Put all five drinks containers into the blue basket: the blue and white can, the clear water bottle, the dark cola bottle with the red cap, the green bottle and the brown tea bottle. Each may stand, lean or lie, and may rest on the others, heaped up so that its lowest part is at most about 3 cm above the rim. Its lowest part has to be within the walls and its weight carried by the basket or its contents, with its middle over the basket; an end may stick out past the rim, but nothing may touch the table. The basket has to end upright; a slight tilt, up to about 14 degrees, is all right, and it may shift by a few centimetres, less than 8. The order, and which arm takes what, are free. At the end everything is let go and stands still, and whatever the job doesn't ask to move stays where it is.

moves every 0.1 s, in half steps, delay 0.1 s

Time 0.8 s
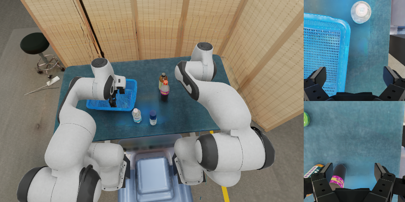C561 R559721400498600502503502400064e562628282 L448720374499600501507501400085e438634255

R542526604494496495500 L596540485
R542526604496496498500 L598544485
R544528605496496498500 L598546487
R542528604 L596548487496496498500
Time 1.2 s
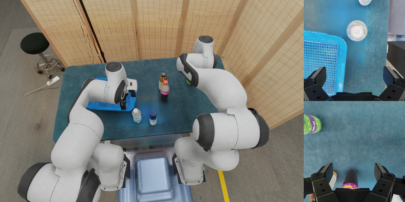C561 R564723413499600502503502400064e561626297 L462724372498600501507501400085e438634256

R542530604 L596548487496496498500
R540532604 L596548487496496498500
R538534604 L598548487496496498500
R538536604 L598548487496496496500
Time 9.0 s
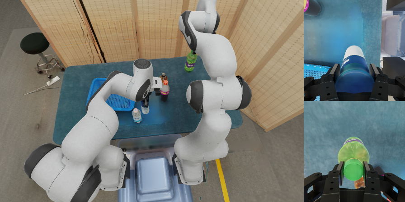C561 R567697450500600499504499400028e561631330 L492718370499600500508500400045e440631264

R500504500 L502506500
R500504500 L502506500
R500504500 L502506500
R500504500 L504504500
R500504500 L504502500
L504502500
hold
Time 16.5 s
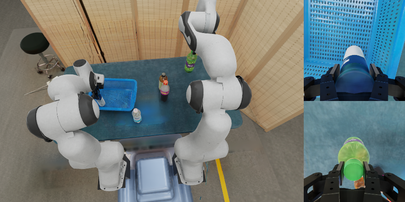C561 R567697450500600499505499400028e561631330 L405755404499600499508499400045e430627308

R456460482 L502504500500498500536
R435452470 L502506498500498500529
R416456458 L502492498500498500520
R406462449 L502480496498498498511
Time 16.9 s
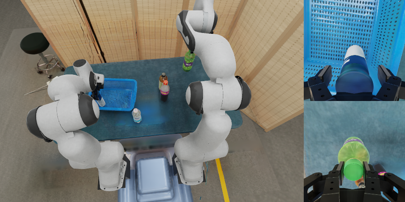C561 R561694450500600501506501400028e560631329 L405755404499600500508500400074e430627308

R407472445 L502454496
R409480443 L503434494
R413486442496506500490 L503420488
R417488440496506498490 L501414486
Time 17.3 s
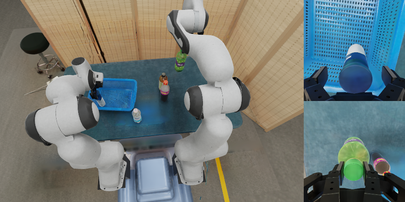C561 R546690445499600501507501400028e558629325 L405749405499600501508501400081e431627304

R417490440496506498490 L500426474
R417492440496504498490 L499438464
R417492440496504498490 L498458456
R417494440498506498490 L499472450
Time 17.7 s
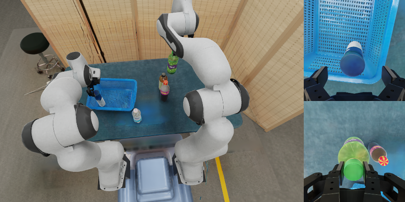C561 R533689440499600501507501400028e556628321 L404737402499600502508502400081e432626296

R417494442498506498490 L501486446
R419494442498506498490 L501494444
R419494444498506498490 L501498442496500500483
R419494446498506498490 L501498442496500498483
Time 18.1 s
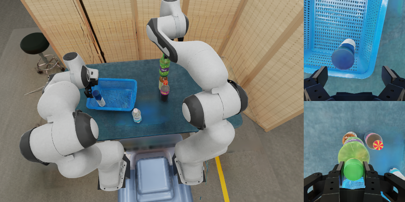C561 R519689434499600500507500400028e554628319 L403734397499600501509501400079e433626289

R419494448498506498490 L501498442496500498486
R419494448498506498490 L501498444
R419494448498506498490 L499498446
R419494448498506498490 L499500448
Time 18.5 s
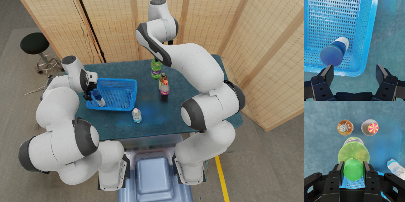C561 R506689428500600500507500400028e553628317 L403733391498600501509502400064e435626282

R419494448498506498490 L499500448496502496500
R418494450 L499500448496502496500
R418494452 L499500450496502496500
R416494456 L499500452496502496500
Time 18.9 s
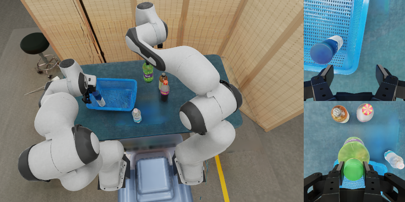C561 R492689422500600500507500400028e551628316 L402732385498600501510502400064e436627277

R415494460 L500502454496502496500
R413494464 L500504454496502496500
R411494467 L500504454494502495500
R410494469 L500506456494502495500
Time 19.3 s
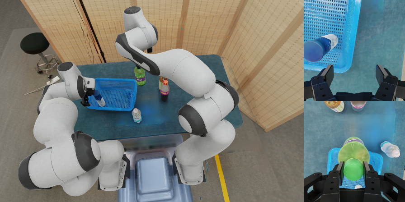C561 R480689415500600500507500400028e549628316 L401732380498600501510502400064e437628272

R408494471 L500504458496502496500
R410494471 L500504460
R410494473498506498490 L502504460
R412496474498506496490 L502504460496502496500
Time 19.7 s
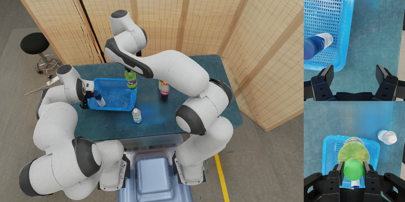C561 R466689409498600500507500400028e546629318 L401733376498600501510501400064e438629268

R416506474498504496490 L502506462496502496500
R418518474499504494490 L501506464496504496500
R432542479499504494490 L501506464496504496500
R443560487500506496490 L501504466496502496500
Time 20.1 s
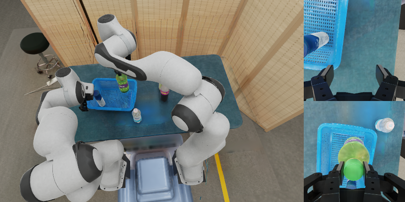C561 R453692404498600500507500400028e542630321 L400733372498600501510501400064e440631264

R462576498500506498490 L501504468496502496500
R480586504502506498490 L501504468497502494500
R494592503502506496490 L503504470497502494500
R500594502502506496490 L503504470497502494500
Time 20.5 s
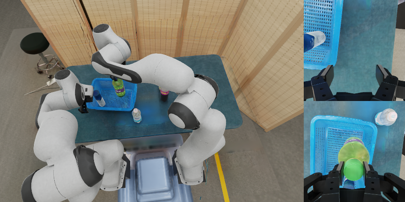C561 R447703402499600499507499400028e539632324 L400733369497600501510501400064e441632262

R502592498502504496490 L503504472496502496500
R502592498 L502504474496502496500
R502592498 L502504476496502496500
R502592498 L502504478497502494500
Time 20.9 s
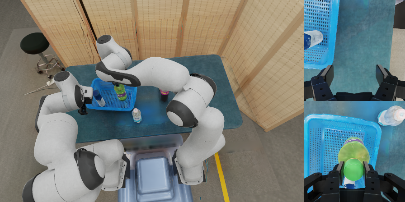C561 R447718403499600498507498400028e537633327 L400733367497600501510501400064e441633259

R502586498502504498490 L504504478497502494500
R502576498502504498490 L504504480497502494500
R502562500504506498490 L504504482496504496500
R502540500504506498490 L503504484496504496500
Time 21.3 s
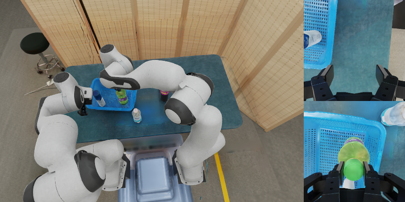C561 R447731402499600498507498400028e536635329 L400733366497600501510501400064e442633258

R502530500504504498490 L503504486497502494500
R502524500 L503504486497502494500
R502524502 L503504488497502494500
R502522502 L503502490496502496500
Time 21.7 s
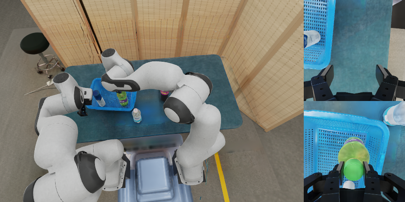C561 R447736402499600499507499400028e535635331 L400734365498600501509501400064e442634258

R502522502502506498490 L505500494
R502522502502506498490 L506500499
R502520502502504498490 L506498503
R504520502 L504498502
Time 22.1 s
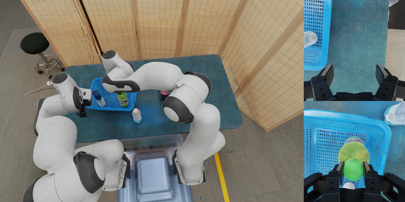C561 R447740402499600498507498400028e535636331 L400734363499600499509499400064e442634257

R502514502 L504498502
R502508502502504496490
R502504502502504496490
R502500502502504498490
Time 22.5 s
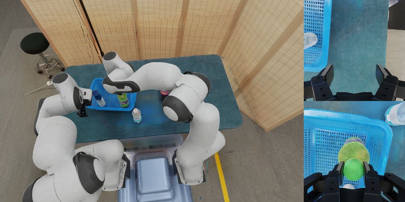C561 R447742402499600498507498400028e534637332 L400734363499600499508499400064e441634257

R502500502502504498490
R502500502502504498490
R502502500502504498532
R500506500502504498532
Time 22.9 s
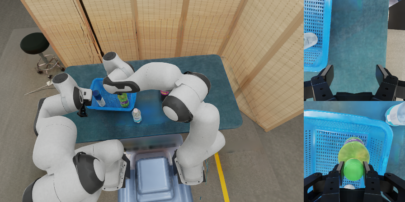C561 R447742402500600499506499400028e534637332 L400734363499600499508499400064e441634257

R500506498502502500532
R500508498500500500523
R502484496500500498515
R505460494498500498506
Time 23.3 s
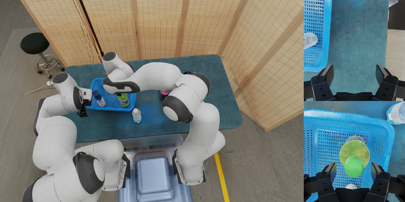C561 R447742403499600500505500400057e535636332 L400734363499600499508499400064e441634257

R526428498
R551406497
R578422499
R597446499494498497500
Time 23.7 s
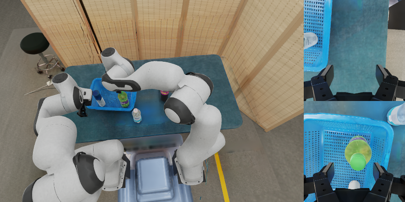C561 R449732405499600503504503400060e537635329 L400734363499600499508499400064e441634257

R607474498492498499500
R611496492490498499500
R614504489490498499500
R612506486490496499500
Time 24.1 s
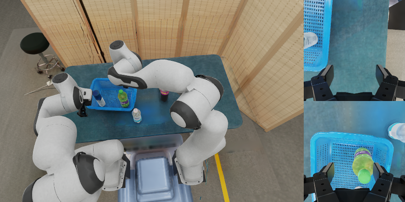C561 R462725409500600504503504400060e542631323 L400734363499600499509499400064e441634257

R608502486492496501500
R606500486492496501500
R606500488492496503500
R604500488494496503500
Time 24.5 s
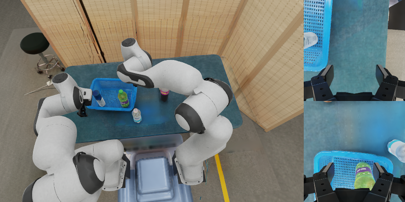C561 R477724411501600503503503400060e547629318 L400734363499600499509499400064e441634257

R604504488494496503500
R602506488494498503500
R599508489494498503500
R599510491494496503500
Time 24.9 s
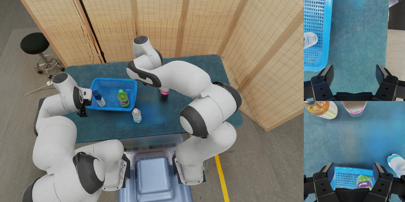C561 R492723413502600502503502400060e551627314 L400734363499600499509499400064e441634257

R597512491493496505500
R597514491493496505500
R589514490495496506500
R577514491495496506500
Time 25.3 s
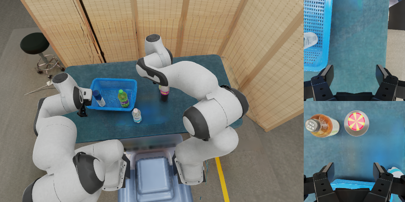C561 R506724416503600501503501400060e554627310 L400734363499600499509499400064e441634257

R563514488495496506500
R540514486495498506500
R532514485497498506500
R527512487497496506500
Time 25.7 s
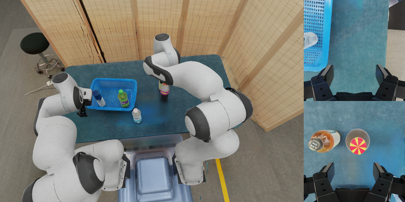C561 R516724417503600501503501400060e556626309 L400734363499600499509499400064e441634257

R527512487497496506500
R527512487497496506500
R525512486497496506500
R523512486495496506500
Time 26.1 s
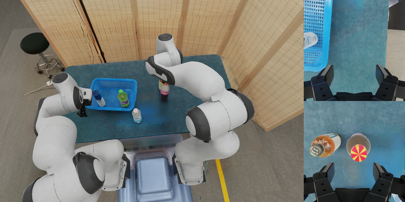C561 R519724417502600501503501400060e556626308 L400734363499600499509499400064e441634257

R523512486495498506500
R521512488495498506500
R515512485495498506500
R509510485497496506500
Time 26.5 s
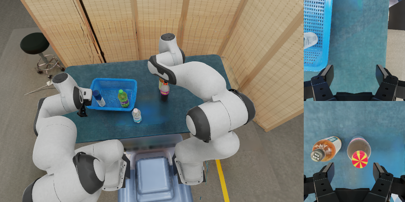C561 R522724418502600501503501400060e557626308 L400734363499600499509499400064e441634257

R506510482497496506500
R504510482497496506500
R504510482495496506500
R504512482495498506500
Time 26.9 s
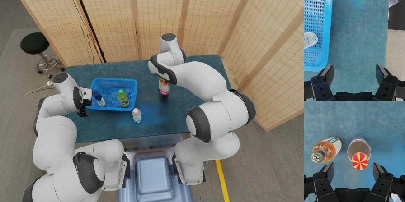C561 R523724418502600501504501400060e557626308 L400734363500600499509499400064e441634257

R503510486
R501506490
R498502496
hold
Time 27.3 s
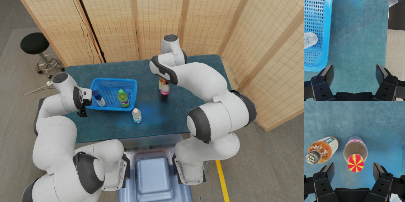C561 R524726416500600499504499400060e557626307 L400734363500600499509499400064e441634257

R496498500
hold
hold
hold
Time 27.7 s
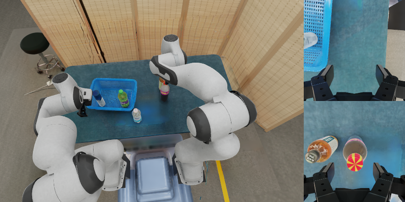C561 R523726416500600499505499400060e557626307 L400734363500600499509499400064e441634257

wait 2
R500512500
R500524498
R498538496
R498548498
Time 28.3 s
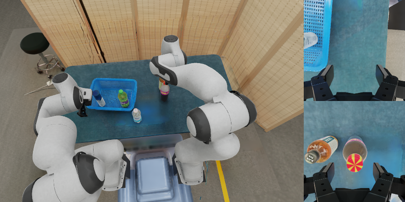C561 R523727415500600500505500400060e557626307 L400734364499600499509499400064e441634257

R498548500
R498544504
R497536506
R497528506
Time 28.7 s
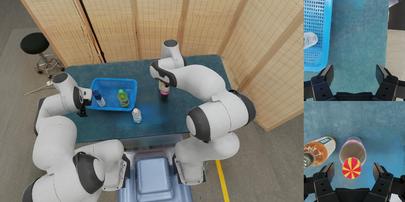C561 R524732414500600500505500400060e557626307 L400734364500600499509499400064e441634257

R497518508500500498460
R497514508500500498460
R497510508500500498460
R497508506500500498460
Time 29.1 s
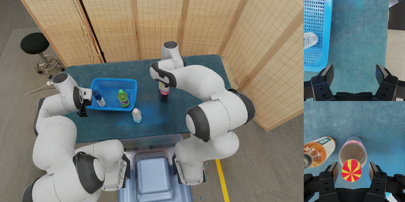C561 R523734414499600500505500400043e556626308 L400734364500600499509499400064e441634257

R499508506500500498462
R499508506498500498471
R500492504498500498471
R500476504498500498471
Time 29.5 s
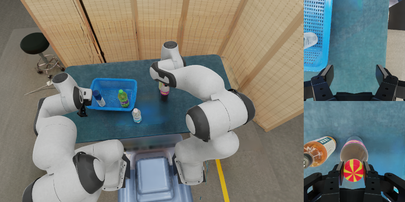C561 R523734414499600500505500400029e556626308 L400734364500600499509499400064e441634257

R483436506
R469396509
R469398509
R477416508
R490444501
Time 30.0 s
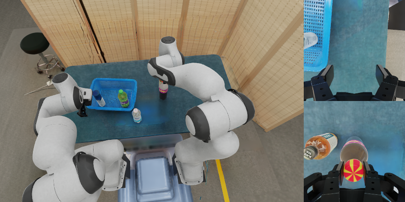C561 R520727416500600500506500400029e556626308 L400734364500600499509499400064e441634257

R498462496
R501470494
R500472496
R500478498
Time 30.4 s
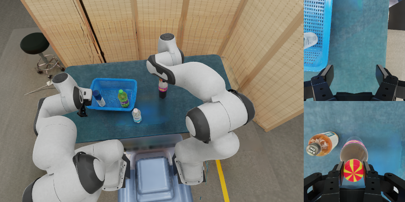C561 R519723416500600499505499400029e556626307 L400734364500600499509499400064e441634257

R500486498
R500494498
hold
R502504500
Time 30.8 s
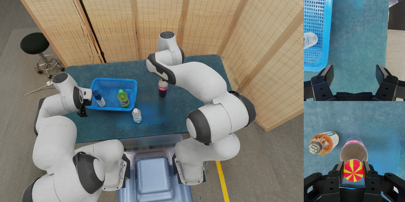C561 R519721415500600500505500400029e556626306 L400734364500600499509499400064e441634257

R502504502
R502504502
R502506502
R502506502
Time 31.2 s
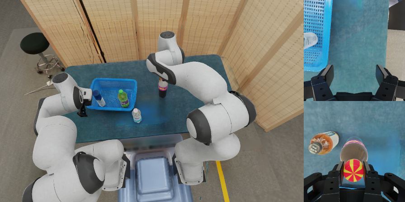C561 R519721415500600500505500400029e557626306 L400734364500600499509499400064e441634257

R500506502
R500506502
R500504502
R500504502
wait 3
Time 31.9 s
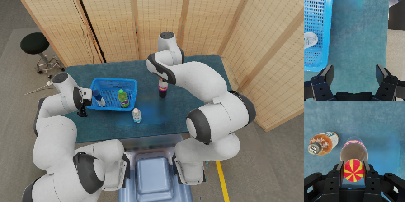C561 R519721415500600499505499400029e556626306 L400734364500600499509499400064e441634257

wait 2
R485486505
R473474506
R449460509
R431450510
R419446510
R414448512
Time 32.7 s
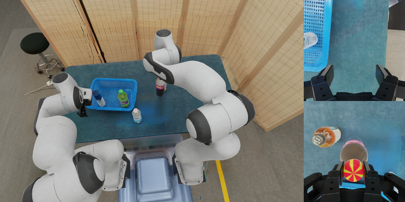C561 R513716416500600501505501400029e556626307 L400734364500600499509499400064e441634257

R412454514
R412460516
R412462518
R412464520
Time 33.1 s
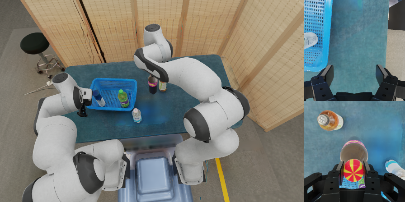C561 R500710417500600502505502400029e553626310 L400734364500600499509499400064e441634257

R412464520
R410464520
R410466520
R408468519
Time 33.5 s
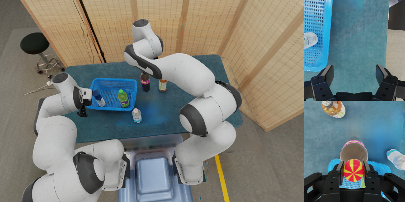C561 R487705419500600502505502400029e550628316 L400734364500600499509499400064e441634257

R406472521
R404476521
R404482521
R402486521
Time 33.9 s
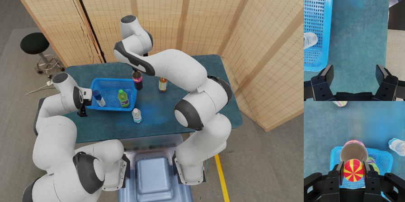C561 R474701420500600502505502400029e545630323 L400734364500600499509499400064e441634257

R401492523
R401498523
R406514521
R412528522
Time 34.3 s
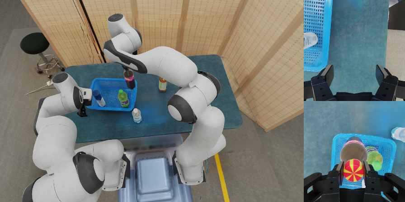C561 R460701422500600502505502400029e540634330 L400734364500600499509499400064e441634257

R430550517
R444564515
R464576515
R477582514
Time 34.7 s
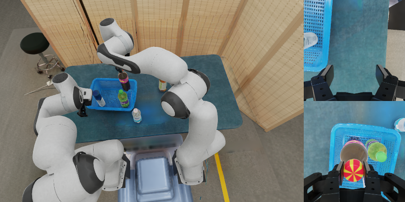C561 R451710423502600500505500400029e534639337 L400734364500600499509499400064e441634257

R485556511
R491552505
R496546502
R498544502
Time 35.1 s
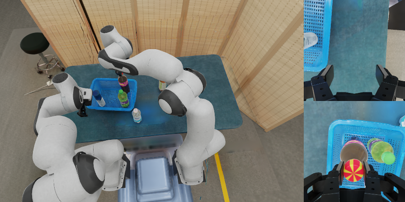C561 R449720425502600499505499400029e532642340 L400734364500600499509499400064e441634257

R498532502
R500530502
R500526502
R500524502
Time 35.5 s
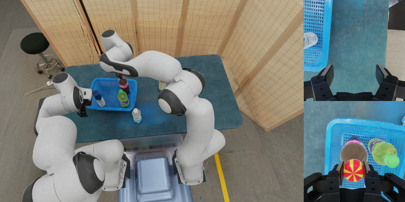C561 R448726424502600499505499400029e531642341 L400734364500600499509499400064e441634257

R502522504
R502522504
R502520504
R502520504
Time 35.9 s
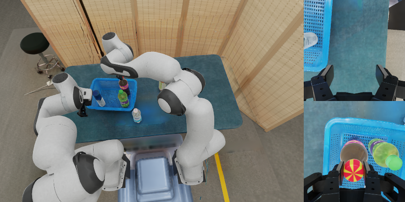C561 R448730424502600499505499400029e531643341 L400734364500600499509499400064e441634257

R502518504
R502512504
R502506504
R502502504
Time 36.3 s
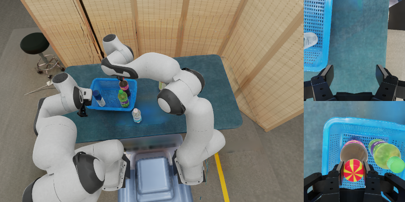C561 R448732424502600499505499400029e531643342 L400734364500600499509499400064e441634257

R501500506
R502500504
hold
hold
